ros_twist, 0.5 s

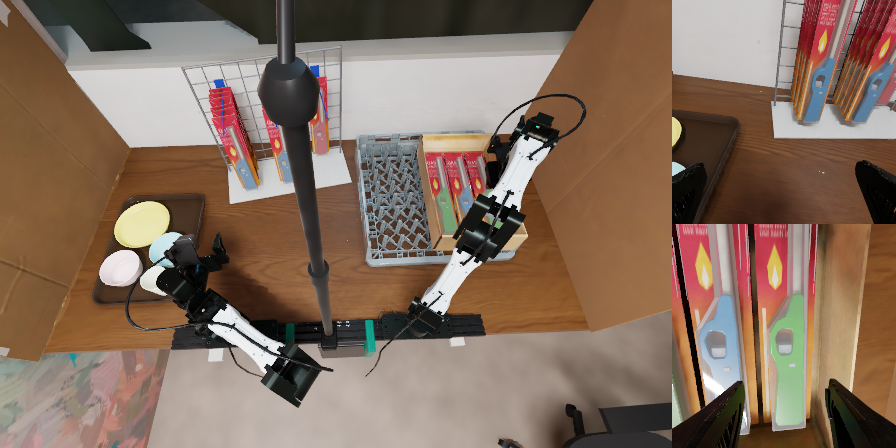R 348 -503 227, 20 -13 -97, -4 -99 12, 49. L 223 337 200, 99 6 -13, 7 -99 12, 91. Camera -186 -19 976, 49 -1 -87, -4 -100 -1

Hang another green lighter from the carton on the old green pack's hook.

right_twist: {linear: {x: -0.003, y: -0.021, z: -0.007}, angular: {x: 0.06, y: 0.09, z: -0.04}}
right_gripper: {position: 0.050}
left_twist: {linear: {x: 0.000, y: 0.000, z: 0.000}, angular: {x: 0.00, y: 0.00, z: 0.00}}
left_gripper: {position: 0.091}
